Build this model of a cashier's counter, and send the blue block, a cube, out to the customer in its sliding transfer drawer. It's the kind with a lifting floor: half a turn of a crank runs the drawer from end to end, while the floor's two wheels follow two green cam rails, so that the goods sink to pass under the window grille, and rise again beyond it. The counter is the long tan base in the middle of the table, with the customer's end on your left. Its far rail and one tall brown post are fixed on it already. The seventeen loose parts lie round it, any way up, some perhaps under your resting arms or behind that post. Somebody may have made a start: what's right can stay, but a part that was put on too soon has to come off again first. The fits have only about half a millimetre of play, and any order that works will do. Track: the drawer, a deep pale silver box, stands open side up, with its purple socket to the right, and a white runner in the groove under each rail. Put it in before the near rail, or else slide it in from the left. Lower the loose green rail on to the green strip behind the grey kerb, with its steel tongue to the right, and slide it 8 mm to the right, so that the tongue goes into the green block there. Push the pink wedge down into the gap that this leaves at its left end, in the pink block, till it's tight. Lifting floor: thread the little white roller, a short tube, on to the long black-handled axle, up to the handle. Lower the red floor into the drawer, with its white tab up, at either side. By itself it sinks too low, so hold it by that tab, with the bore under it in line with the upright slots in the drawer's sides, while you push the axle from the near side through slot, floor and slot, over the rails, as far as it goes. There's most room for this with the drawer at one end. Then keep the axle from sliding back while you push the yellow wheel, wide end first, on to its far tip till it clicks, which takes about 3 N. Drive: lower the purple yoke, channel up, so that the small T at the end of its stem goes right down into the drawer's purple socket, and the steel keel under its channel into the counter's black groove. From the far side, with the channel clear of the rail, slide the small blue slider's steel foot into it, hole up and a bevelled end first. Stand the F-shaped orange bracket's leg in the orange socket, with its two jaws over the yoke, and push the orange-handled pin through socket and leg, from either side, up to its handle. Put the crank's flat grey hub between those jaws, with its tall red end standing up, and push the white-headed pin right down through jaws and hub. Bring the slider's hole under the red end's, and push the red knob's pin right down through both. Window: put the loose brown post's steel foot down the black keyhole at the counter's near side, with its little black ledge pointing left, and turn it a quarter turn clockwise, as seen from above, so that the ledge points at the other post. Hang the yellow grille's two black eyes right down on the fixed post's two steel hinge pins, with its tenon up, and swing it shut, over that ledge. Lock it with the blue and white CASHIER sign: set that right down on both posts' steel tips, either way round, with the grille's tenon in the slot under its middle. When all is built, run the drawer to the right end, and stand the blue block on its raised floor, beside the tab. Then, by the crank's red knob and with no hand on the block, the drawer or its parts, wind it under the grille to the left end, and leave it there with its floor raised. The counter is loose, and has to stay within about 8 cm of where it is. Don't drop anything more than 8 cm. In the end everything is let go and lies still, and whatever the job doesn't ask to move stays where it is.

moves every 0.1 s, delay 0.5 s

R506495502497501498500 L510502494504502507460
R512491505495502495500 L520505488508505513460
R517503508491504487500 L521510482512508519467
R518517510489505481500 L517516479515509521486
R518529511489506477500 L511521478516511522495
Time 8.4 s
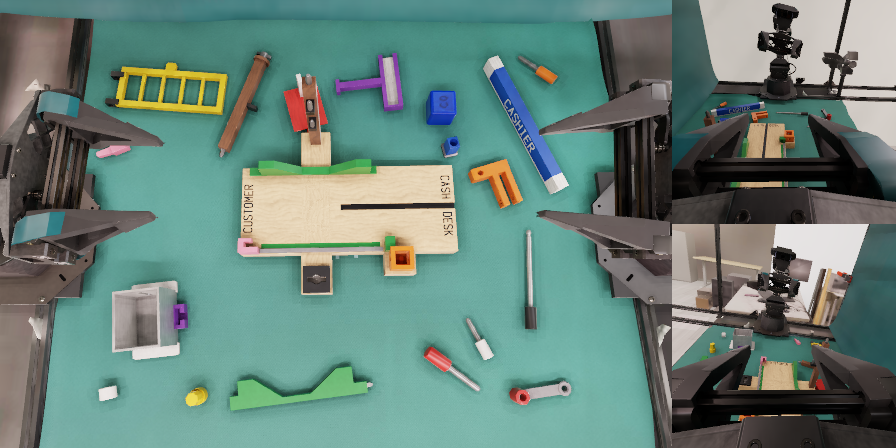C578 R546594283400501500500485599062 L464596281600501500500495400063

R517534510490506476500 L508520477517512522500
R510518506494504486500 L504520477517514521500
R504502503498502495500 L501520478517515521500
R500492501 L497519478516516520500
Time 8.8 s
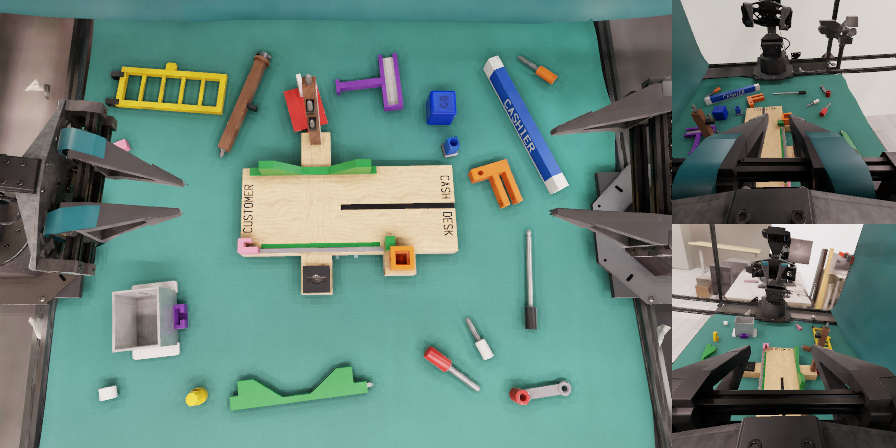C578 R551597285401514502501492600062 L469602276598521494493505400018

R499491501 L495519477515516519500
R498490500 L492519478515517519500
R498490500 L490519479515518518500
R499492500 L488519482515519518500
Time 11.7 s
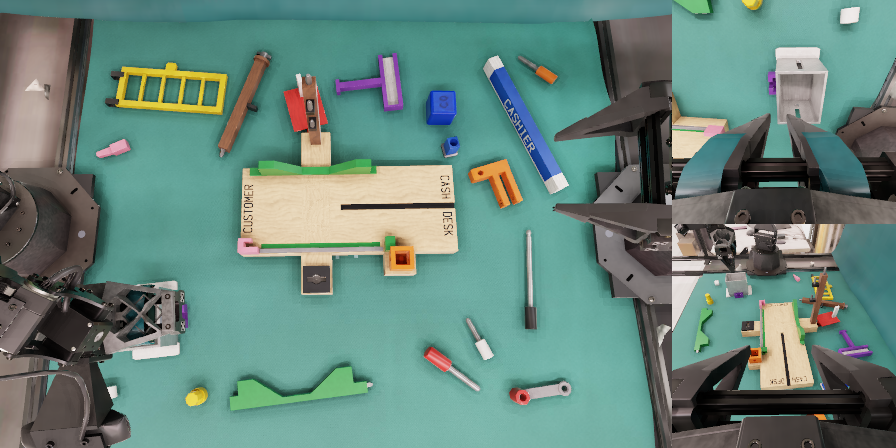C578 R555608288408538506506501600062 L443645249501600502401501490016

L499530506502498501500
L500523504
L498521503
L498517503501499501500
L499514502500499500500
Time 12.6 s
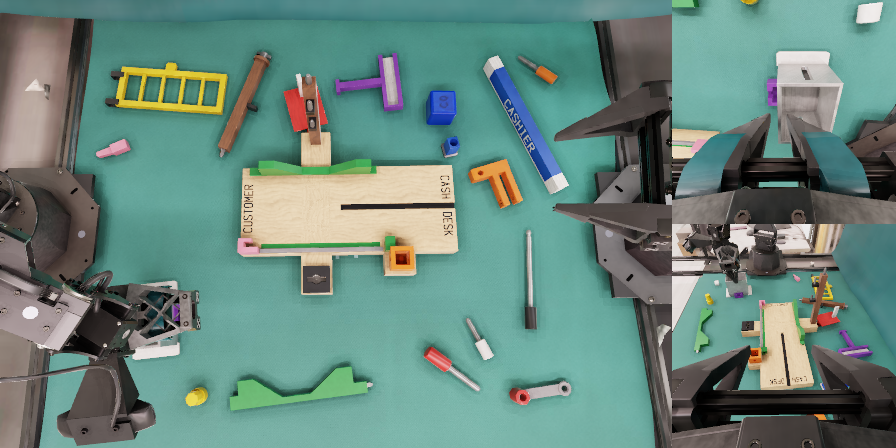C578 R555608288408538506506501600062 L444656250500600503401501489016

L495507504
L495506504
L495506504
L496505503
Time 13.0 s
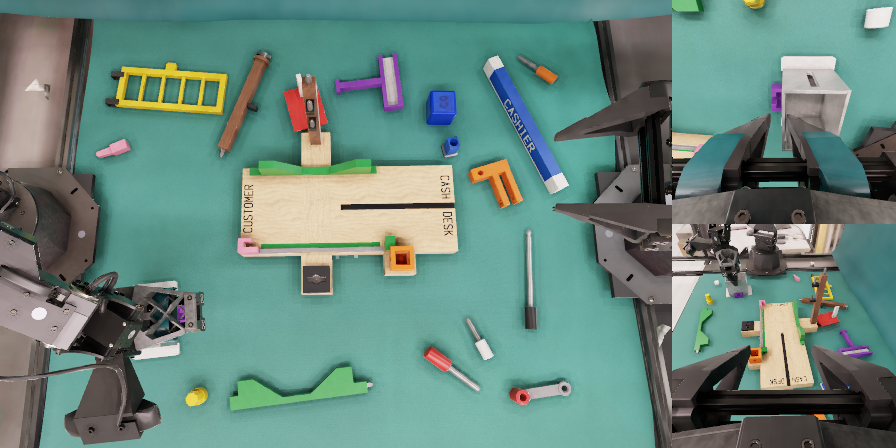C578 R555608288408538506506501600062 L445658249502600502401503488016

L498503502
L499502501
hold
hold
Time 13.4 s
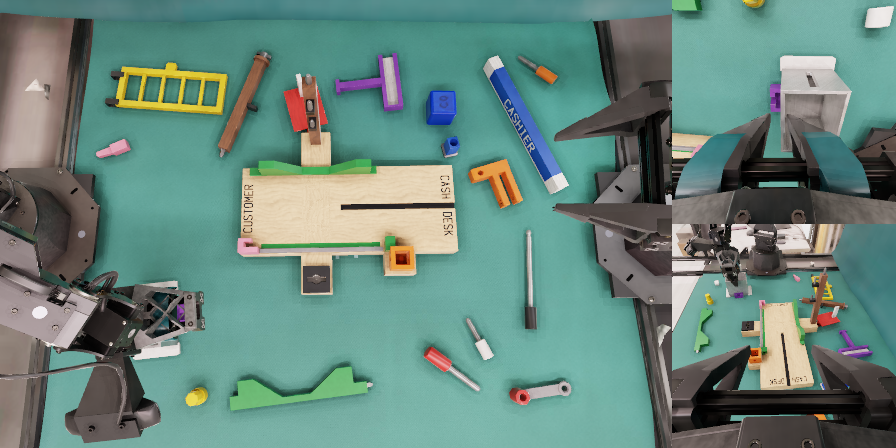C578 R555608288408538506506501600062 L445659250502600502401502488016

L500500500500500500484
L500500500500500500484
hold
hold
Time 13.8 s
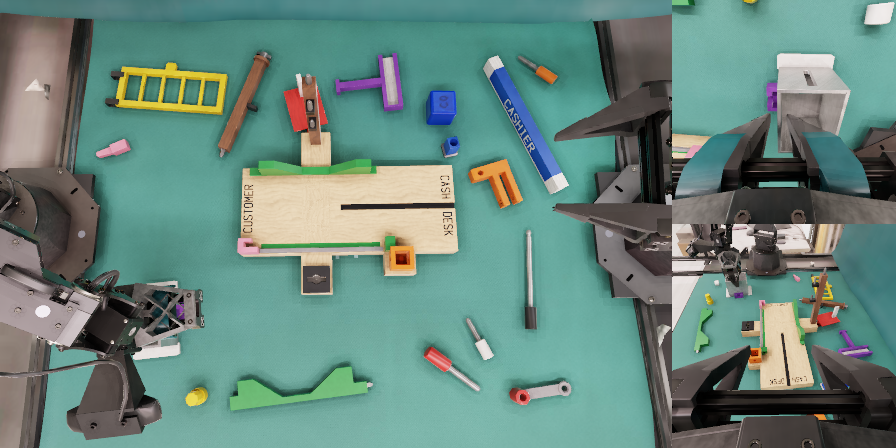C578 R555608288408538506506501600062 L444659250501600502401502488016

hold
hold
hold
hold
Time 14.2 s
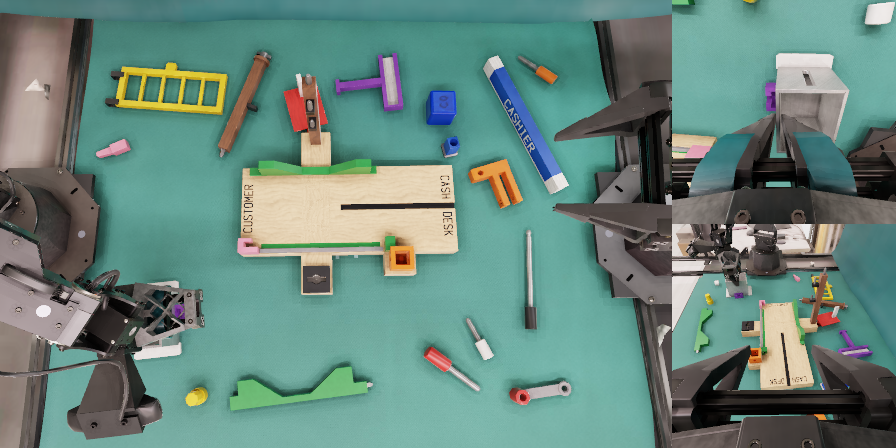C578 R555608288408538506506501600062 L444660250501600503401501487004

L507480497499497498497
L515460495498494496497
L519458498498484497497
L518467503498475498497
L517478507499471499497
L517481507498470499497
L518484507498470498497
L518486507499470498497
L518488507499470499497
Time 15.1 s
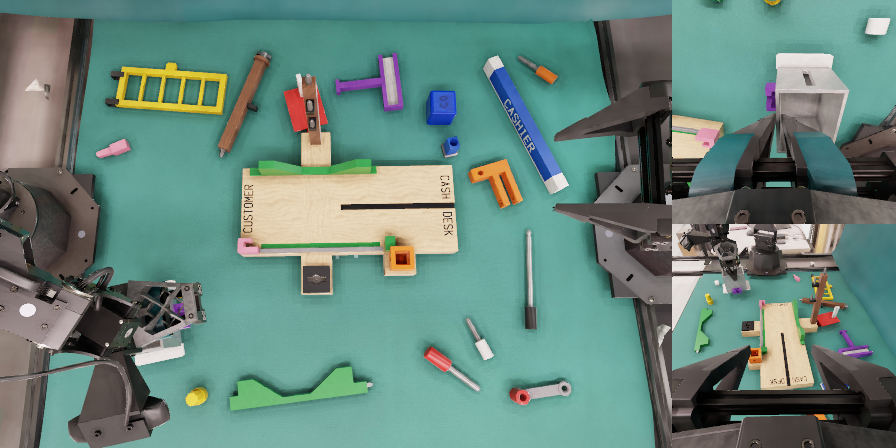C578 R555608288408538506506501600062 L447651250501600503403502474004

L519488508499470499497
L519488509499470498497
L518489509499470498497
L519489509499470497497
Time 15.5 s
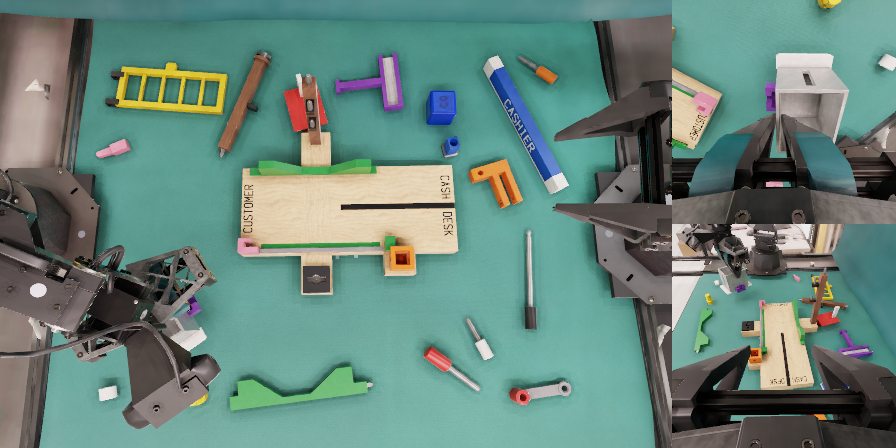C578 R555608288408538506506501600062 L452647254499600503421501439004

L519490510499469498497
L519489510499470497497
L519489511499470497497
L519489511499470497497
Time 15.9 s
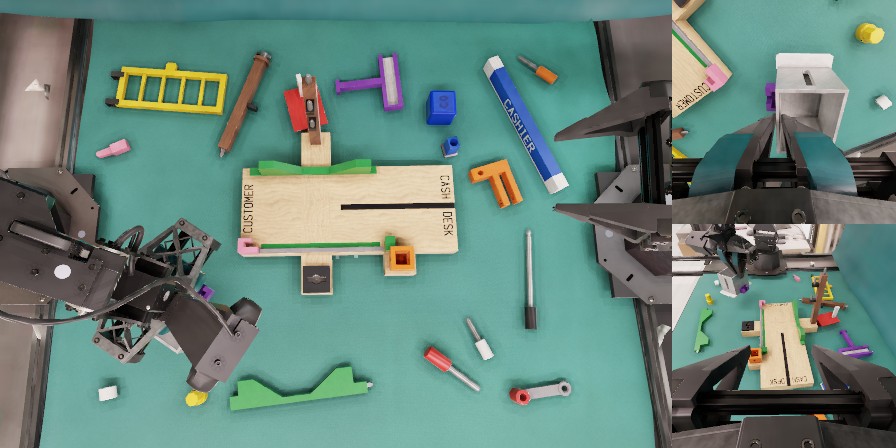C578 R555608288408538506506501600062 L457646258497600503451501413004

L519489512499470498497
L518489513499470498497
L518489513499470497497
L517490513499470497497
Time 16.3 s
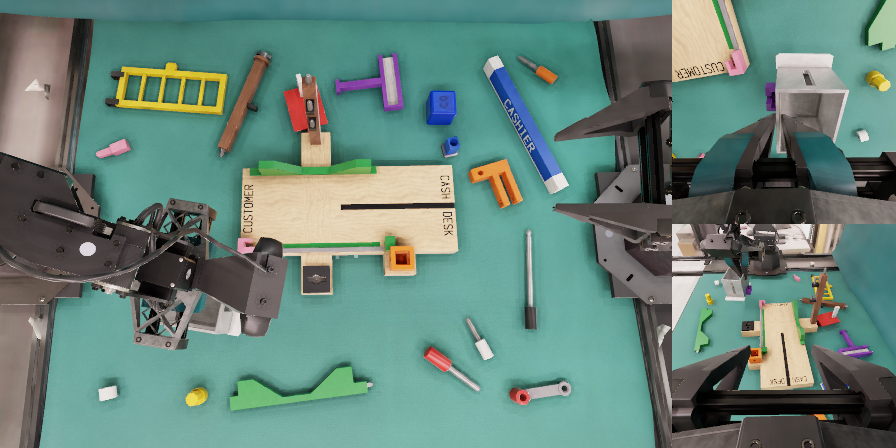C578 R555608288408538506506501600062 L462644263496600503489502401004

L517490514499470497497
L517490515500469497497
L517491515500469498497
L515492516500470498497
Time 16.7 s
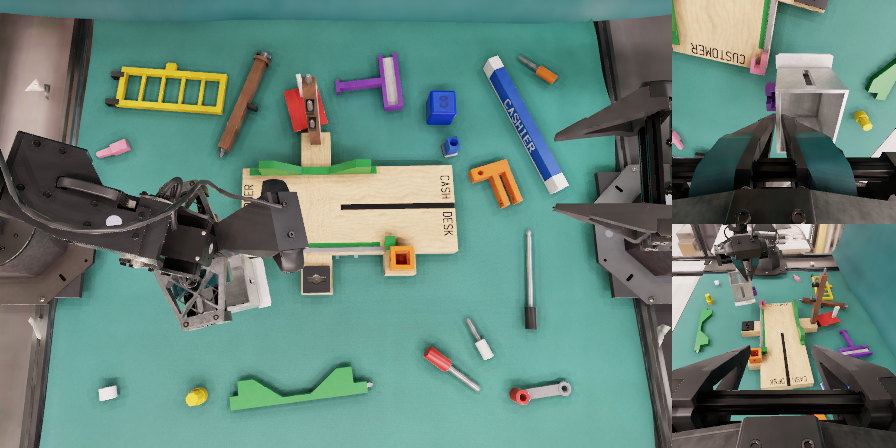C578 R555608288408538506506501600062 L466643268495600501528503404004

L515492516500470498497
L514494517500470498497
L513496517500470498497
L512498518500470498497
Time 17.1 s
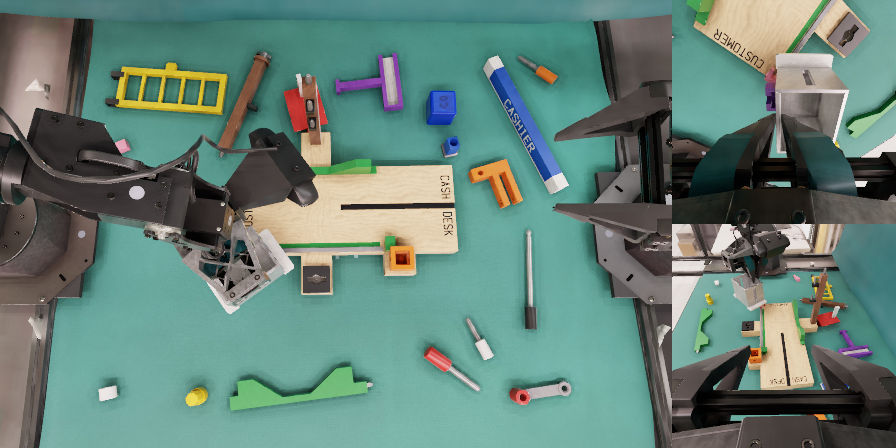C578 R555608288408538506506501600062 L470643274495600500564503423004

L512498517500470497497
L511499514501477497497
L509500511501483497497
L508500508501488498497
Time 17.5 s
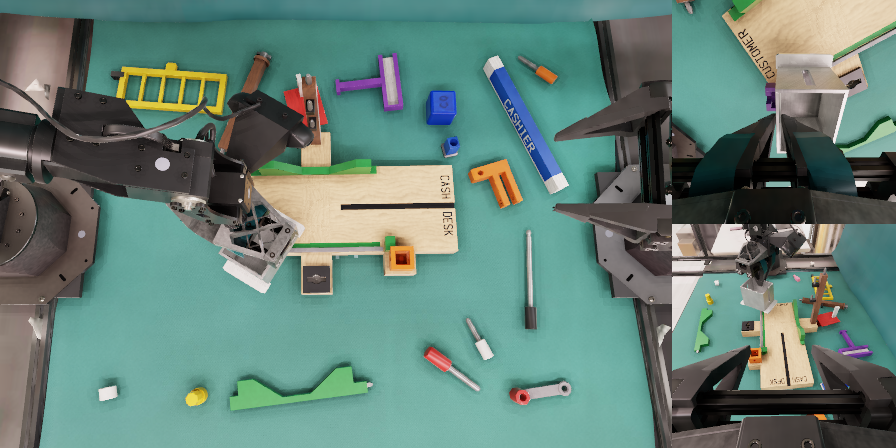C578 R555608288408538506506501600062 L473644280494600498589504454004

L507501506501491498497
L506501506500493497497
L506502505501494497497
L505500503501497497497
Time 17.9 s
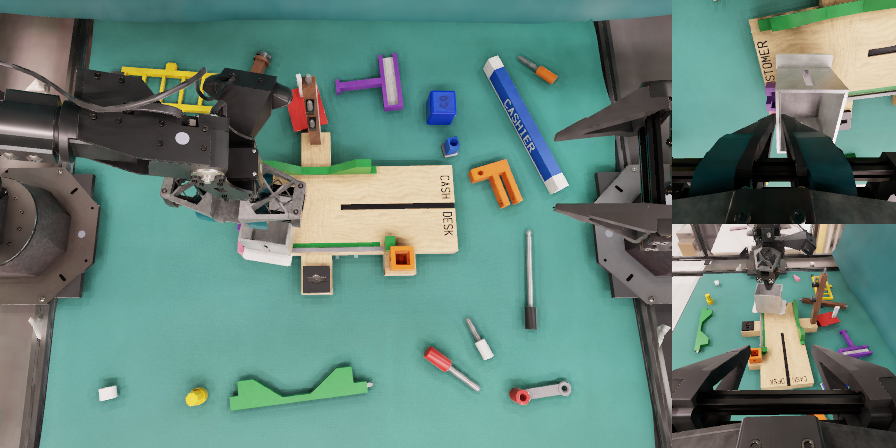C578 R555608288408538506506501600062 L474646286494600497599505487004

L505499502501499497497
L503498501
L502497501
L501496501
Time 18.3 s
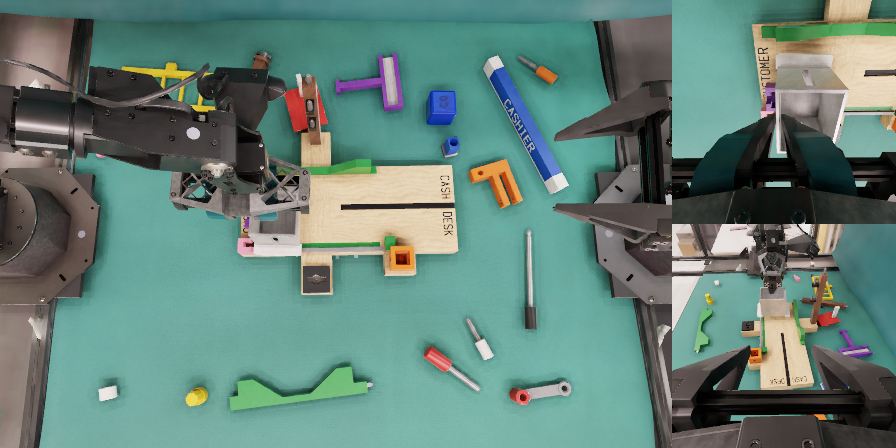C578 R555608288408538506506501600062 L475648288496600497600504499004

L501496501
L500496501
L501496501
L500496501
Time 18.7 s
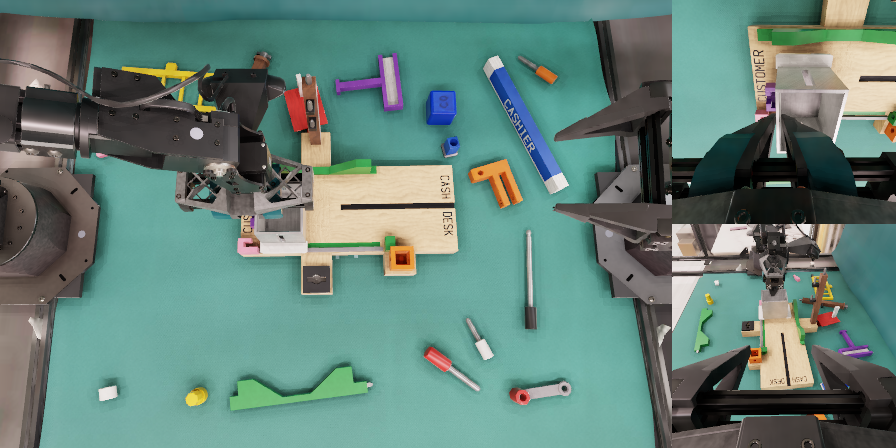C578 R555608288408538506506501600062 L477649288497600497600503502004

L500496500
L501496500
L502496500
L501497500
L501497500
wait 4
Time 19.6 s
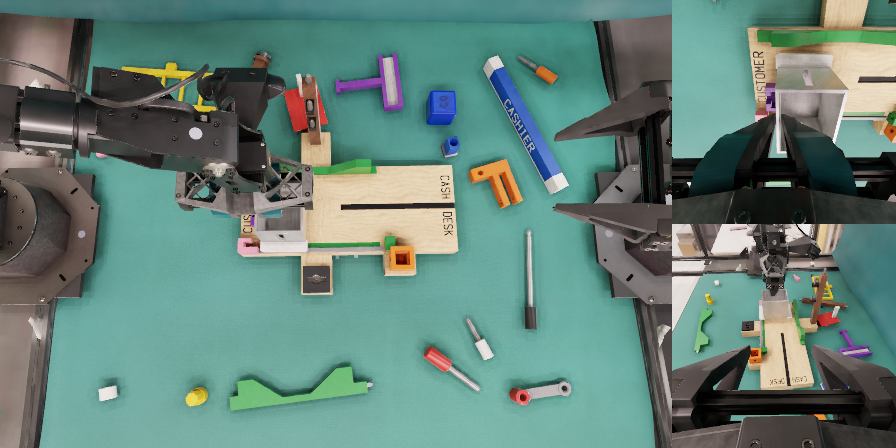C578 R555608288408538506506501600062 L477649288498600498600502501004

L499503501
L499507502499500501497
L499508503
L498510505
L498511504500499501497
L498512504
L497512503
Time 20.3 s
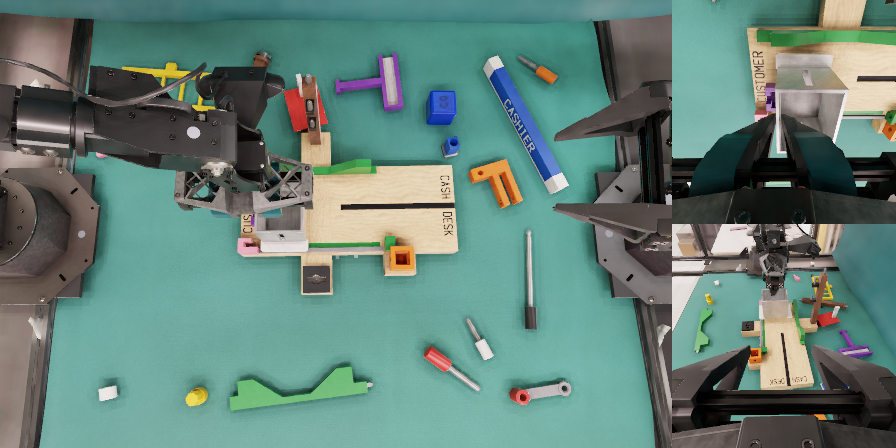C578 R555608288408538506506501600062 L477649288499600498600501501004

L498511503
L497511502
L497511501
L497510501
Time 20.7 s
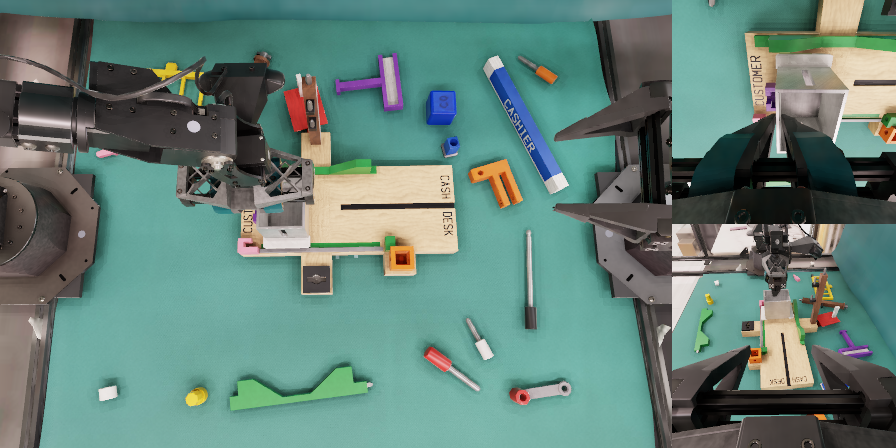C578 R555608288408538506506501600062 L477649290500600498600500502004

L498509501
L498508502
L498508503
L498508504
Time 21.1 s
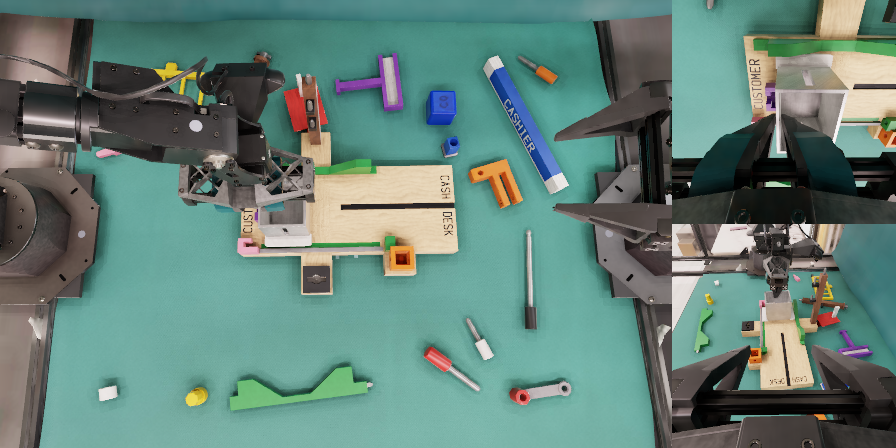C578 R555608288408538506506501600062 L478650291500600498600500503004

L498508505
L498507505
L498507506
L498507506
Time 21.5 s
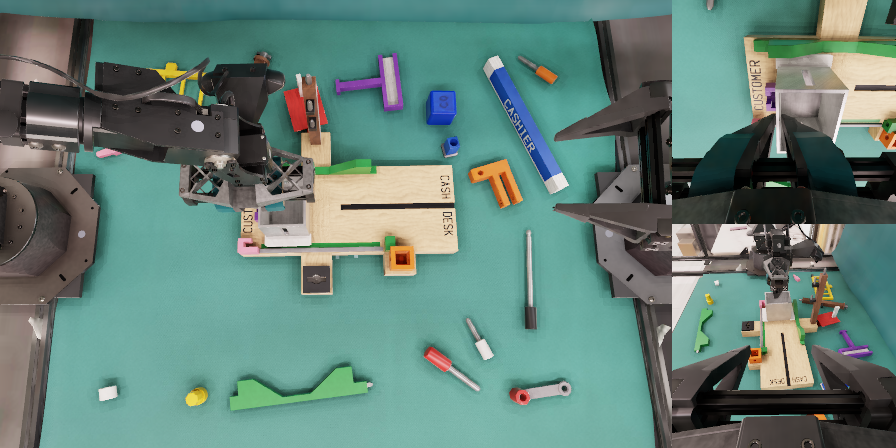C578 R555608288408538506506501600062 L477651291500600498600500503004

L498507506
L498507506
L498507506
L498505506
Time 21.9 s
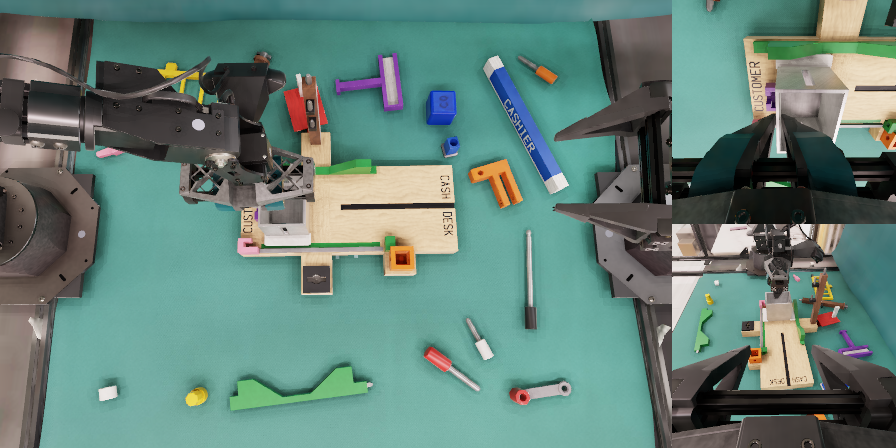C578 R555608288408538506506501600062 L477651291500600498600500502004

L498504505
L499502505
L498502505
L499501505
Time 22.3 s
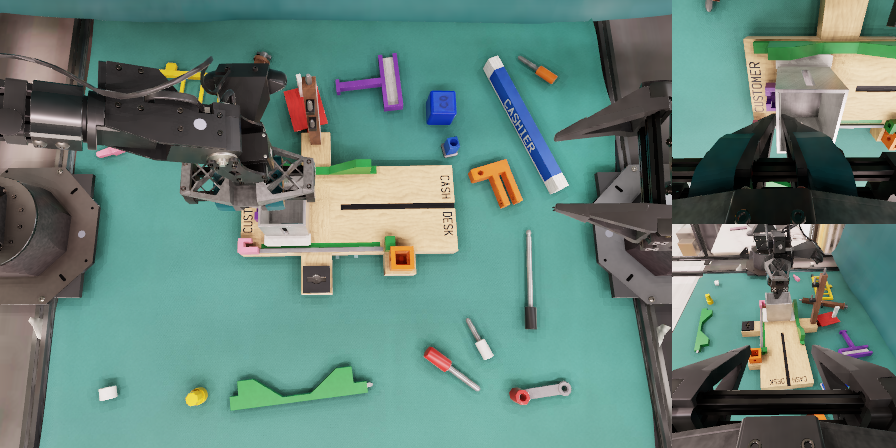C578 R555608288408538506506501600062 L477652291499600497600501502004

L499501505
hold
hold
L500500497
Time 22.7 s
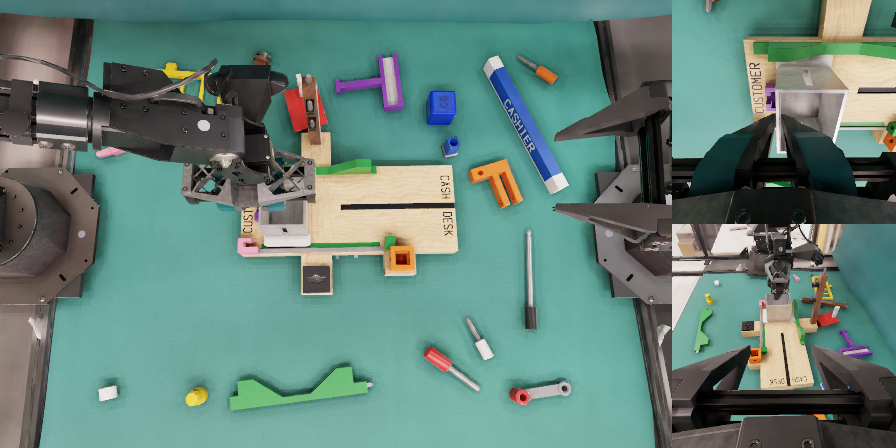C578 R555608288408538506506501600062 L477653291499600497600501502004

L502499495
L502498494
L503497493500500499497
L503496493
L503494493
L503492492
L504490492
L505487491
L505485489
L505485487
L504485486
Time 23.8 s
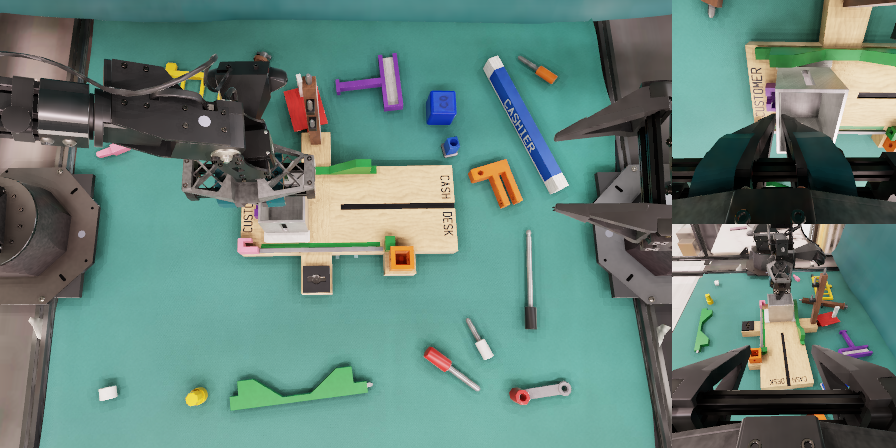C578 R555608288408538506506501600062 L477653293498600498600502502004

L505486485499502497496
L505487486499502497496
L505487486499502497496
L506487486499502496497
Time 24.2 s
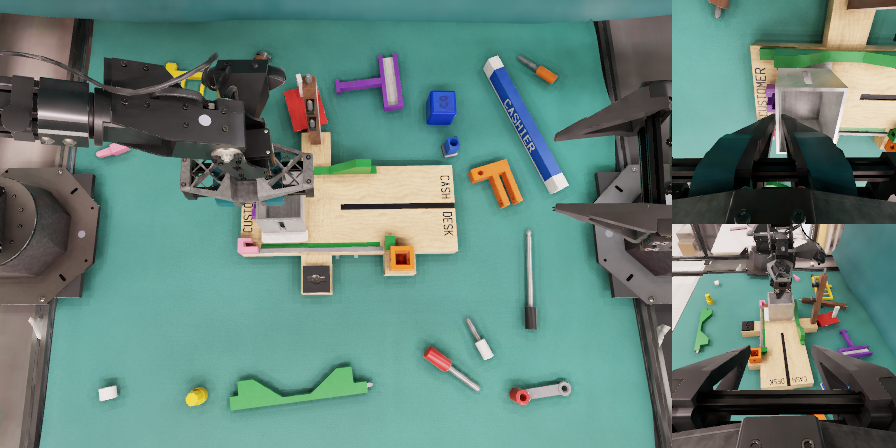C578 R555608288408538506506501600062 L476652293496600498600504504004

L506487486499502496497
L506487486499502497497
L506489487499502497496
L505493491499502498497
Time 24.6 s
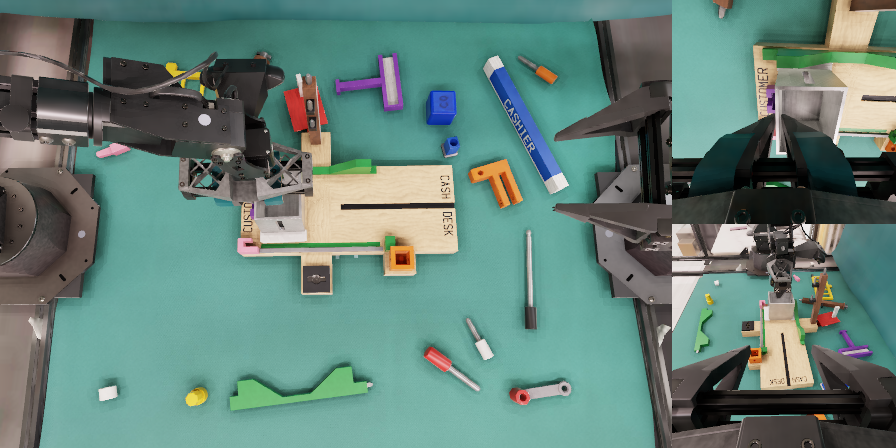C578 R555608288408538506506501600062 L476652293495600498600505504004

L501500496
hold
L500502500
hold
hold
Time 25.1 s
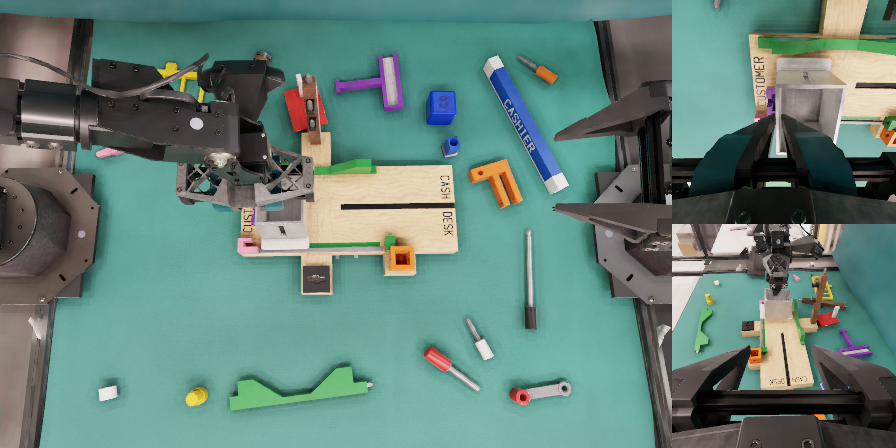C578 R555608288408538506506501600062 L477649290498600498600502503004

L499503500
L499502500
hold
hold
L499502501
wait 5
L503483499501500499497
L506464498501501498497
L507467498500512498497
L505477496500523498497
L504488497500528499497
L505493496500530499497
L506495497500530499497
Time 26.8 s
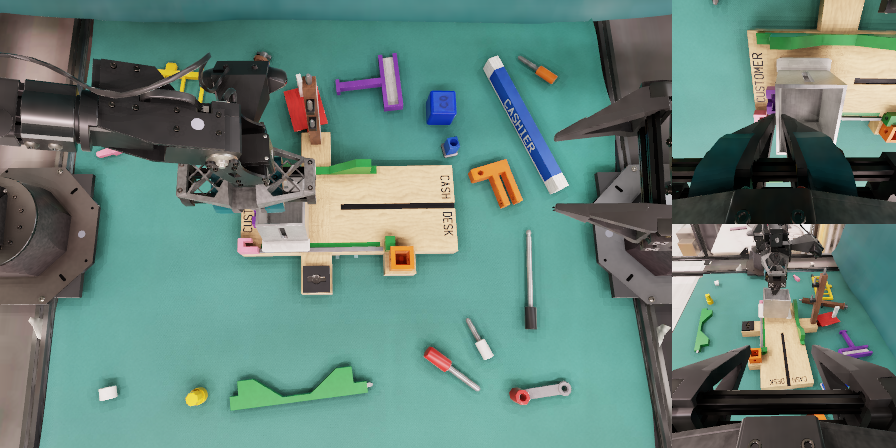C578 R555608288408538506506501600062 L478646289497600498600503502004

L506497496500530499497
L506498497501530499497
L506499496501530499497
L507499497500531499497
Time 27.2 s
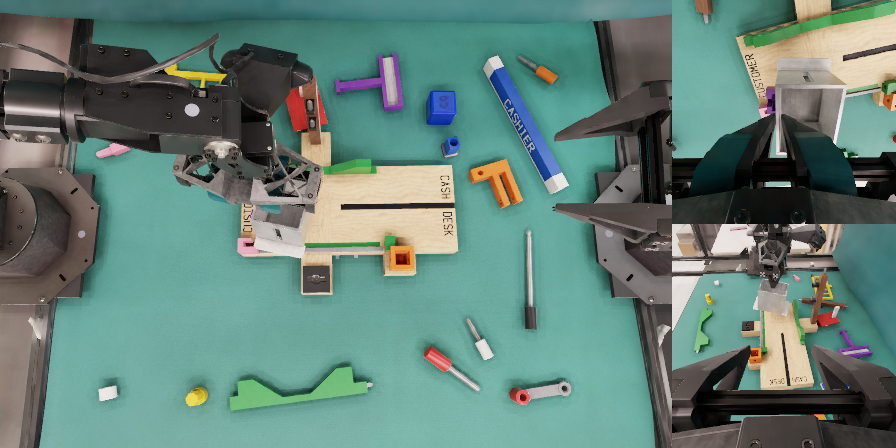C578 R555608288408538506506501600062 L480640289497600498597502474004

L507500497500531500497
L507500497500530499497
L507500497500530499497
L507500497500530499497
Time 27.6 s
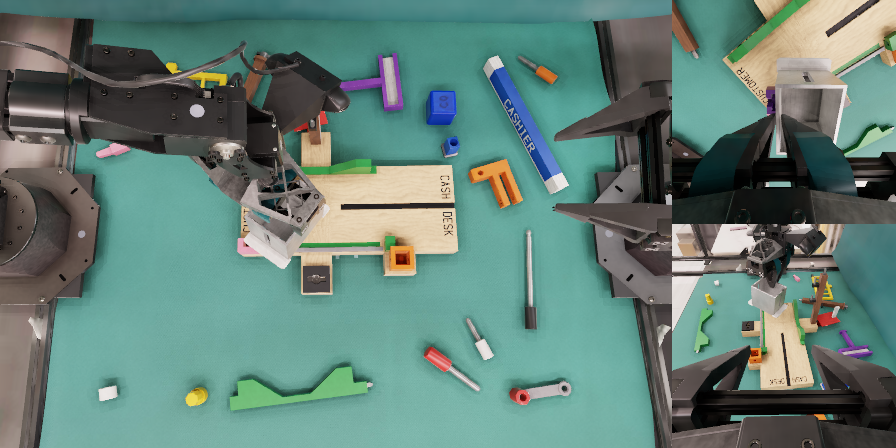C578 R555608288408538506506501600062 L482640288497600499579502439004

L507500496500530499497
L507500496500530499497
L507500496500530499497
L508500496500530499497
